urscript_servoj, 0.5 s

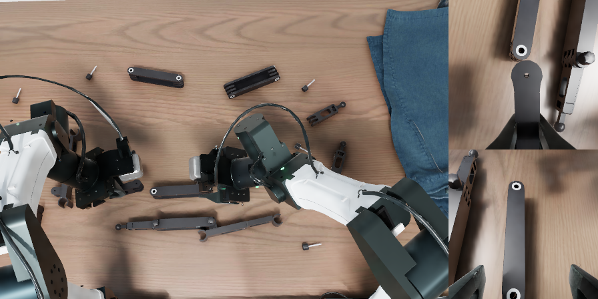R joints 37 103 49 3 -37 -45, 265 73 66, 5 78 -62, 99 4 12, 59. L joints 12 96 59 -64 23 91, 246 241 81, -7 -42 -90, -96 -23 18, 13. Camera 30 19 907, 34 1 -94, -2 -100 -2
servoj([0.6538, 1.8035, 0.8614, 0.0520, -0.6455, -0.7922]) # right
rq_move(90) # right
servoj([0.2130, 1.6823, 1.0319, -1.1104, 0.4010, 1.5812]) # left
rq_move(217) # left

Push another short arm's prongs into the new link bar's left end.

servoj([0.6662, 1.8324, 0.8818, 0.0413, -0.7074, -0.7025]) # right
rq_move(89) # right
servoj([0.2399, 1.6636, 0.9257, -0.9646, 0.3360, 1.8466]) # left
rq_move(255) # left
